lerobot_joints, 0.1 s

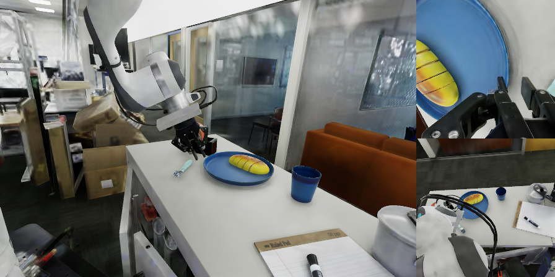R joints 2 12 -2 -133 -46 149 8, 562 -46 54, 21 -38 -90, -45 78 -43, 24. Camera -36 -402 349, 83 45 -32, 49 -87 5
{"j1.pos": 2.2, "j2.pos": 11.8, "j3.pos": -2.0, "j4.pos": -132.5, "j5.pos": -46.4, "j6.pos": 149.1, "j7.pos": 8.1, "grip.pos": 27}

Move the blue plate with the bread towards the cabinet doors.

{"j1.pos": 1.8, "j2.pos": 15.6, "j3.pos": -3.5, "j4.pos": -131.2, "j5.pos": -49.1, "j6.pos": 151.9, "j7.pos": 10.0, "grip.pos": 27}
